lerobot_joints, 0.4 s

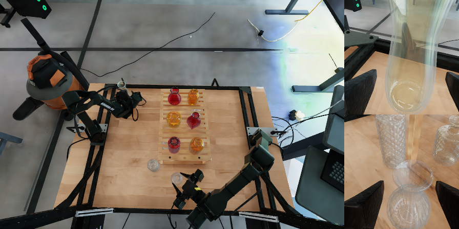R joints 44 134 103 -47 62 76, -222 -7 96, 55 70 -44, 78 -62 -1, 57. L joints 40 99 23 27 -60 -45, 290 333 48, 88 28 -38, 30 -95 1, 73. Camera -255 21 927, 42 1 -91, 2 -100 0
{"right_j1.pos": 44.4, "right_j2.pos": 133.9, "right_j3.pos": 103.4, "right_j4.pos": -46.8, "right_j5.pos": 62.1, "right_j6.pos": 76.4, "right_grip.pos": 71, "left_j1.pos": 39.7, "left_j2.pos": 98.9, "left_j3.pos": 22.8, "left_j4.pos": 26.9, "left_j5.pos": -59.8, "left_j6.pos": -45.4, "left_grip.pos": 91}

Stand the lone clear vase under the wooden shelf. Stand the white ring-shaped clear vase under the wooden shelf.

{"right_j1.pos": 43.9, "right_j2.pos": 134.2, "right_j3.pos": 101.9, "right_j4.pos": -43.4, "right_j5.pos": 62.9, "right_j6.pos": 74.7, "right_grip.pos": 71, "left_j1.pos": 41.0, "left_j2.pos": 107.9, "left_j3.pos": 21.7, "left_j4.pos": 40.8, "left_j5.pos": -60.3, "left_j6.pos": -41.5, "left_grip.pos": 90}
